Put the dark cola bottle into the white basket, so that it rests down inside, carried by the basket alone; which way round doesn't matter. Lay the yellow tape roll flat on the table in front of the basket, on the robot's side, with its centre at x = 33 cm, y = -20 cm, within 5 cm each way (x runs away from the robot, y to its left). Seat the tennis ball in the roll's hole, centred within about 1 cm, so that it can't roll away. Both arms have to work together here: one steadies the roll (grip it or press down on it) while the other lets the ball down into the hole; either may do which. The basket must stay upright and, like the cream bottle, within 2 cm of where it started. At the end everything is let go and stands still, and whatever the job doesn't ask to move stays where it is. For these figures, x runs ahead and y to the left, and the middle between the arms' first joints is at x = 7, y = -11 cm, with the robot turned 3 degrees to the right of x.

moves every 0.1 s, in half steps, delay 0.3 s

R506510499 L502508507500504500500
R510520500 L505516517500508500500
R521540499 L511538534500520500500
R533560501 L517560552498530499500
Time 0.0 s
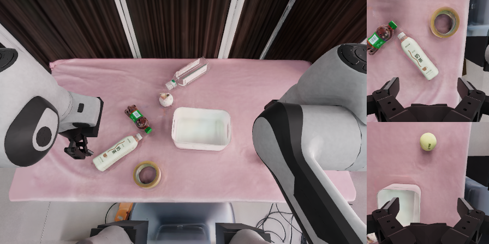C566 R558637301498600501498501400085e556555182 L431640302500600499501499400085e431555185

R534560499 L515564548497528500500
R541572500 L515574554494532501500
R546576501 L516578560494534501500
R546576501 L513572560494534501500
R551584501 L514572565494536501500
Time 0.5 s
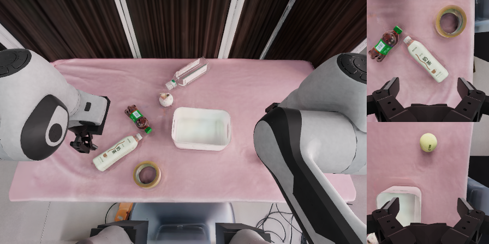C566 R560643301497600502496502400085e556554183 L434646309501600502488502401085e430552192

R555590499497498495500 L513574570495538503500
R552586499497498495500 L512568567496536502500
R554590497495496496500 L513572570495536503500
R554592497497496497500 L513574573495538503500
R551586498 L511570569496536502500
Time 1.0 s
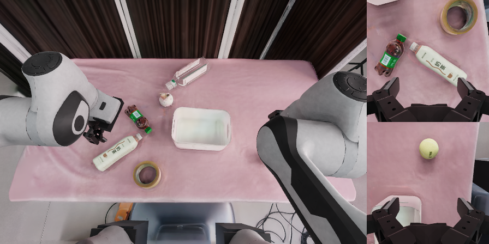C566 R568656302498600502495502400085e556552189 L437658319501600502467502406085e430548209

R552588496 L511574571497536503500
R552590496495496496500 L513578573497536503500
R549586496495496496500 L514574568496534502500
R549586496495496496500 L516578570496534502500
R549584496495496496500 L516582572496534502500
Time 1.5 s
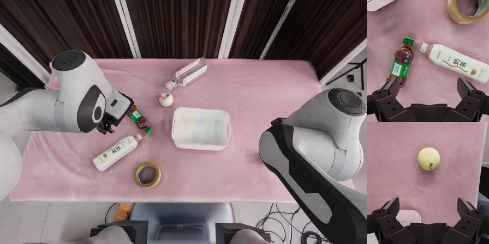C566 R575669302498600502495502400085e557549199 L440669330501600502447502415085e431547227

R548580495497496497500 L517582571497532500500
R538564495497496497500 L514566555497524500500
R533556494497496497500 L513560547496518499500
R528548494498496496500 L514552540496514499500
R527542496498496496500 L515546535498512499500
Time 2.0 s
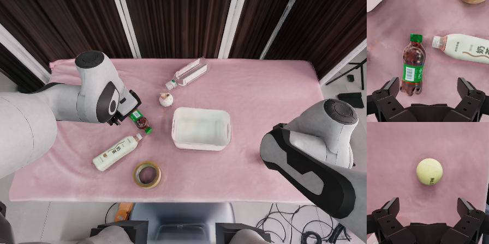C566 R582682303498600501494501400085e560547212 L442681341499600501432501427085e434550244

R525538495498494496500 L515542533498510499500
R525534492497494497500 L514538527498510499500
R523532493 L512534523497508497500
R521526494 L512528517498506496500
R521524496 L510526516
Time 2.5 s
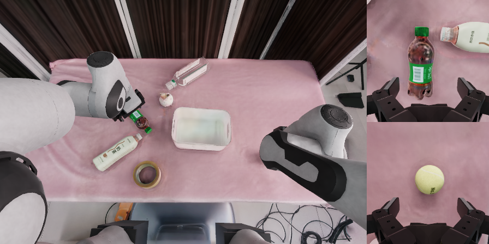C566 R584687303499600501494500400085e561547219 L443687346499600501427500431085e435553253

R521526496 L511528514
R523526498 L511528514
R523528498 L510530516497504497500
R520524498 L510526513
R517520498 L508522512
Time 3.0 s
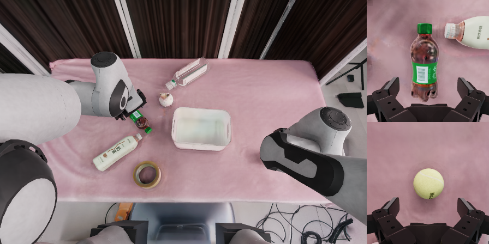C566 R586690302499600500495500400085e562547222 L443691349499600501426500433085e436555257

R516516500 L506518508
R516514500 L508516506
R513512500 L507514504
R510508500 L507514504
R504504501 L506512505
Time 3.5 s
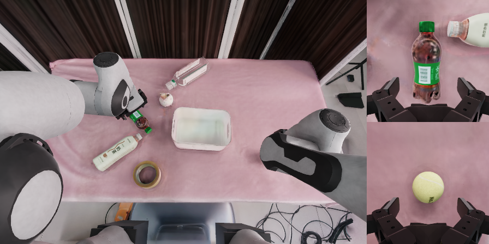C566 R587692302499600500496500400085e562547224 L444692350499600500425499434085e437556259

L505510504
L500506503
hold
hold
L498496499
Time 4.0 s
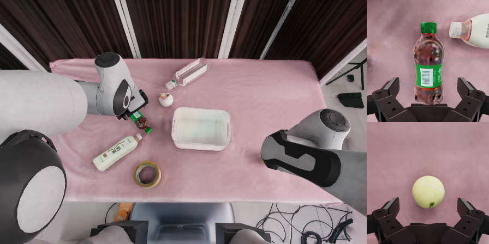C566 R588693302500600499496499400085e563547227 L445694350500600499425499434085e437557260

L498496499
L498496499
L500496497
L500496497
L500496497
L500496497
L500496497
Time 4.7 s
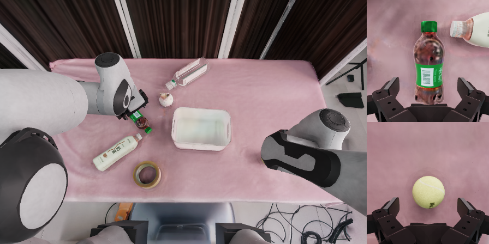C566 R589693302500600499497499400085e563547229 L445694351500600499425500434085e437558262

R498516499 L498516499
R498536499 L497536497
R497562497 L496562499503498500500
R497586495 L494586498
R495592493 L495590496
R495588496 L495584496
R496564499 L498558499
R495540503 L500532503
R495522509 L501514506
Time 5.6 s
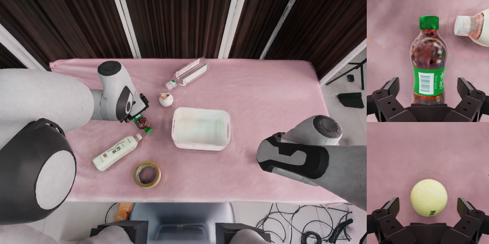C566 R589701302501600501497501400085e564549235 L444703350500600501425501434085e437560266

R496512512 L502504507
R494508511503502503460 L502504507500500500460
R494510508502502501460 L502506504498500499460
R495510506500502503460 L500506503497500500460
R497510503499502502460 L499506502497500500460
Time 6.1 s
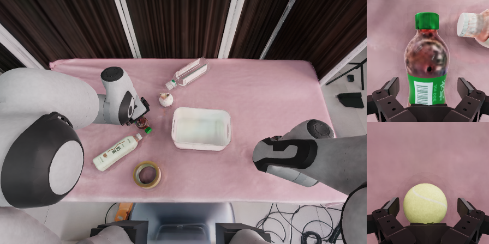C566 R589706301501600500497500400084e564551243 L444708350500600501425501434083e438563269

R499510502499502502460 L499508502497500500460
R500510500497502500460 L499508502499500502460
R500510500497502500460 L499508502499500502460
R500510500 L500508500
R500510500 L500508500
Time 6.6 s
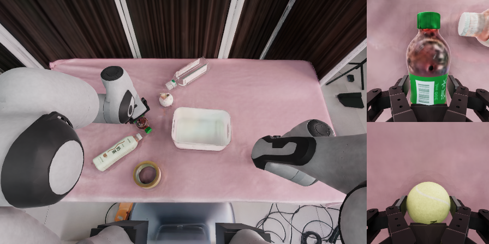C566 R588706302500600501497501400061e564551243 L444708350500600501425501434055e438563270

R500510500 L500508500
R500510500 L500508500
R498496499 L500494500
R497482497 L500482500500498500490
R490448490 L500446500500494500490
R485416483 L498410499500492500490
R479384472 L504368498502486501490
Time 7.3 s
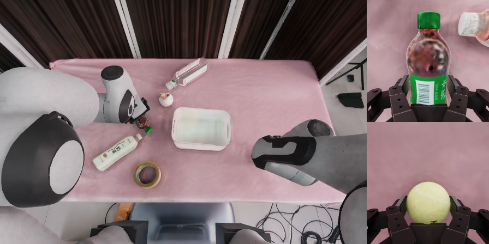C566 R588706302500600501497501400061e564550241 L444708350500600500425500434055e437562269

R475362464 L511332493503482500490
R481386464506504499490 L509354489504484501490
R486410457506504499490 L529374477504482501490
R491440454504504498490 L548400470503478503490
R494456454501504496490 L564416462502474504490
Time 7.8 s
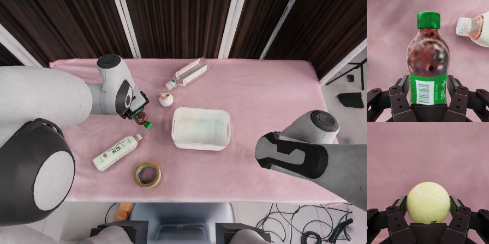C566 R585693302499600498498498400061e563548229 L445693352501600498428500430055e437559263

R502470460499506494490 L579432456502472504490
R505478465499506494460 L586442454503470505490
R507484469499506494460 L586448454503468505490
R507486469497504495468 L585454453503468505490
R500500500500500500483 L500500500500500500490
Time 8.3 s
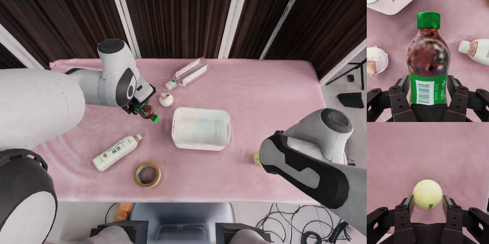C566 R582686300498600501498501400032e561547216 L457681350502600498438500421055e438554254

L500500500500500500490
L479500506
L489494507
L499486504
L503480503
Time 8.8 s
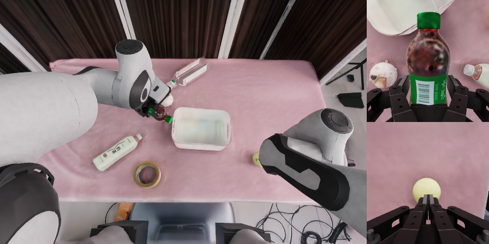C566 R582686300498600500498500400001e561547215 L465682347502600497444498417055e440554253

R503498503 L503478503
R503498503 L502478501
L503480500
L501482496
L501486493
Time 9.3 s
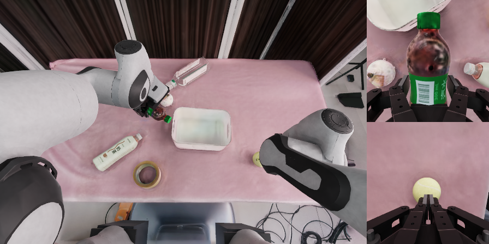C566 R582687300497600501498501400001e561547215 L465682348502600497444498417055e440554254

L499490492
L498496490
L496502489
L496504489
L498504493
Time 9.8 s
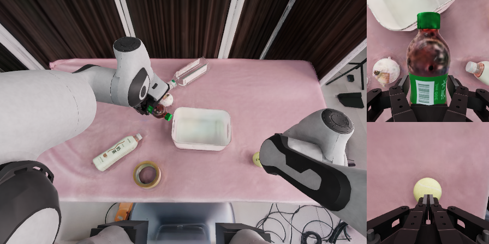C566 R582686300497600501498501400001e561547215 L465679349503600499444500417055e440553253

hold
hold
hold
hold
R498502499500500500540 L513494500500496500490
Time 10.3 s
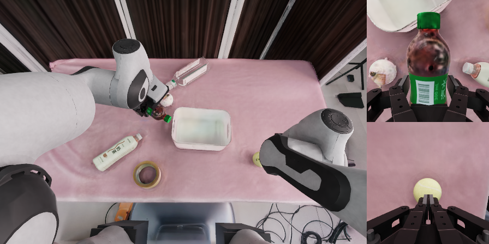C566 R582686300498600501498501400001e561547215 L465680347503600498444499417055e440553252

R497506500500500500540 L524488496500492500490
R494510501498500499540 L549478488502484501490
R492516501498502499540 L570470480500478503490
R490518500498502499540 L570472477500480503490
R490524500498500499540 L577474472500478503490
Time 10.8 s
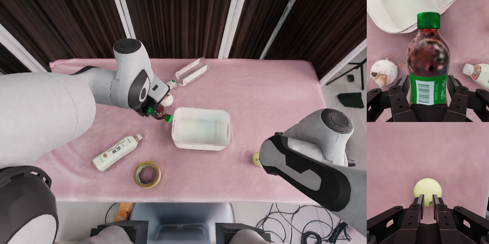C566 R582686300498600501498501400026e561547215 L467679347503600498447500415055e440553251

R488528498497500497536 L577476472499476504490
R487530497497500497524 L577480472499474504490
R486532499497500497513 L581484471499474504490
R483532499 L584486473501474506490
R483532499497500497500 L581486476499474507490
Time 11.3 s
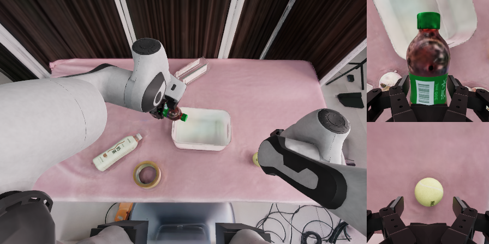C566 R581688301499600501497501400084e562547217 L483674342504600499461501408055e442552248

R485540496 L582490479499472507490
R488548496 L584494483501472508490
R491554495 L580500488501474508490
R492568494 L573526490501476508490
R492578494 L568552496501480508490
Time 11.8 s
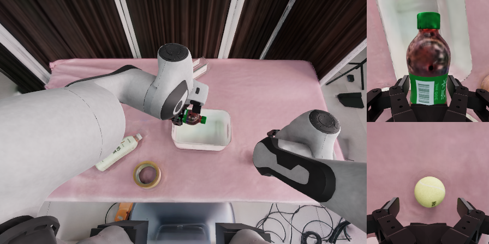C566 R580691301500600501496501400085e562547222 L498672335504600499477500403055e445551246

R492572494 L552562503501484508490
R491568492 L534584515501490508490
R492562494 L519598524502496507490
R494546498 L511586527503498505490
R497530500 L506590528503500505490
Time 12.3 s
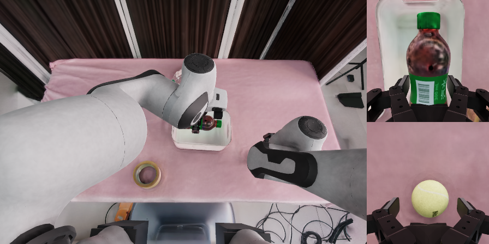C566 R580702301501600500496500400085e562548235 L512676329503600499492499400055e449553248

R497518503 L505592525503502505490
R496510505 L504590524503502505490
R496508505 L502590523503502505490
R496508502500498503460 L502574523503502505490
R496508502500500503460 L504558521
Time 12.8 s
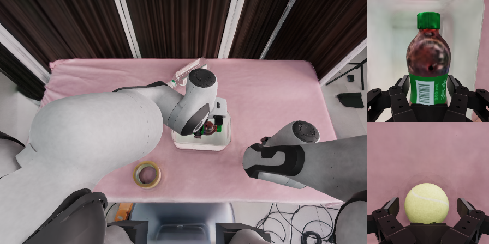C566 R580707300501600500495500400085e562550242 L513689330502600499493499400055e454557255

R500508500500500500460 L505544519
R503506500500500500460 L506536521
R503506500500500500460 L506532521
R503506500500500500460 L506534521
R503506500500502500460 L506532521
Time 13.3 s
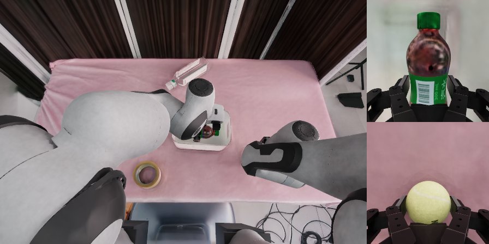C566 R579707301500600500496500400061e562550242 L512700330502600499493499400055e457561260

R503506500 L506532521
R504492498 L506530518
R504478498 L506528518
R509450492 L506526518
R513422487 L506526518
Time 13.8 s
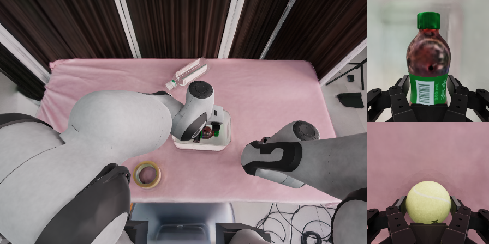C566 R579707301500600500496500400061e562550242 L512702330502600499494499400055e458562262

R514414483 L505524519
R515404479 L505522519
R516408474 L506522518
R514418470 L506522518
R512430466 L506520518
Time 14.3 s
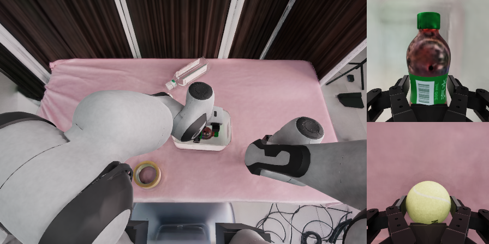C566 R580701302499600499498499400061e562549235 L512704330502600499494499400055e458563263

R509442464 L507520516
R506456464 L506516515
R506462464 L504514514
R506466464 L502512510
R508464465 L502508507
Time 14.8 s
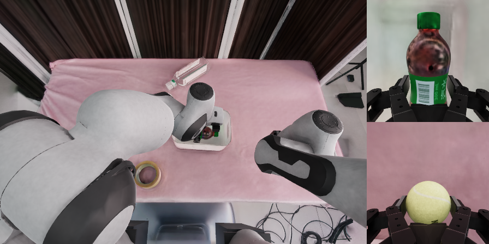C566 R582691301498600500498500400061e562547222 L512705331501600499493500400055e459564264

R511464465 L500506503
R509464466
R508468468
R507474469
R505480468
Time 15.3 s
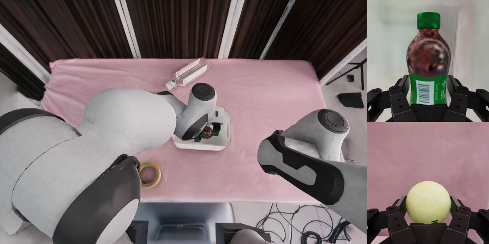C566 R582688300498600500497500400061e561547218 L513707332500600500492500400055e460566265

R505482468
R505484468498504496490
R507482469498504496490
R506482477
R504480488
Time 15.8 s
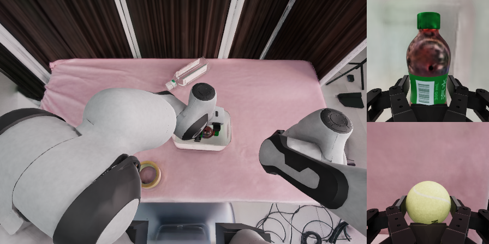C566 R583687299498600500497500400061e561547215 L513707332500600500492500400055e460566265

R501480498
R501484506
R501490506
R501498506
R502504504
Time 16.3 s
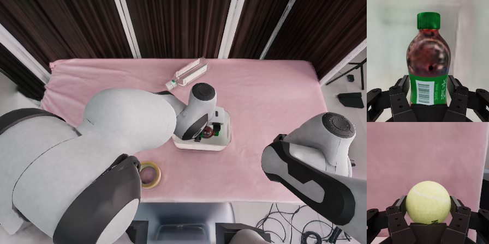C566 R583685296500600499495499400061e561547211 L513707332500600500492500400055e460566265

R502506501
R502506501
R502506501
R503506503
R503506503
R503506503
R502506504
R502504504
R502502507
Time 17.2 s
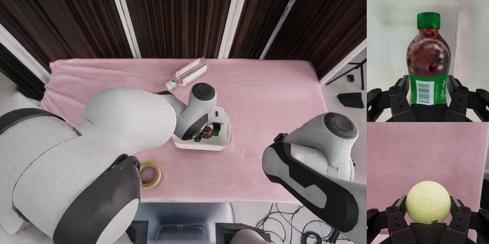C566 R583684296500600500496500400061e560547208 L513707332500600500492500400055e460566265

R502498507
R502498510
R502498507
R501498506
hold
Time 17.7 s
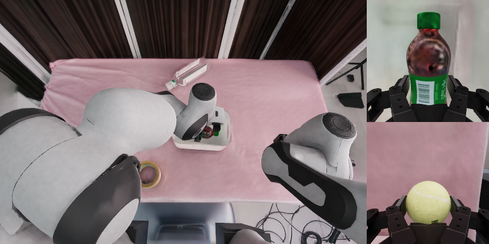C566 R583685296500600499495499400061e561547209 L513707332500600500492500400055e460566265

hold
hold
hold
L498502499500500500515
L498502499500500500515
L498502499500500500515
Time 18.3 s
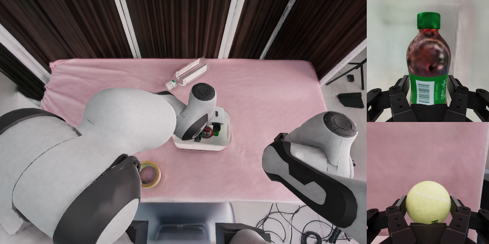C566 R583685296500600500495500400061e561547210 L513707332500600500492500400055e460566265

L498500499500500500510
L505496504
L506494508
L506494508
L505494507
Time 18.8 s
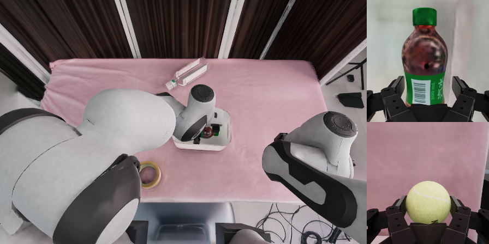C566 R584685296500600500495500400061e561547210 L512708331500600500493500400070e460566265

L505494504
L505496504
L503496503
L502484501
L501472498
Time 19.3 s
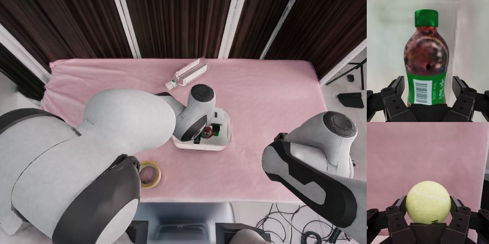C566 R583685297500600500496500400061e561547210 L513707332500600501493501400070e460565265

L500434497
L498398496
L498362493
L498340490
L471348469
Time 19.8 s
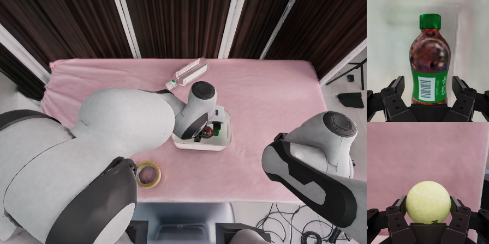C566 R583685297500600500496500400061e561547210 L513701333500600501492501400070e457563261

L448366450
L428420431494502495489
L416468416492506494489
L413502411491508495491
L433516424491506495500
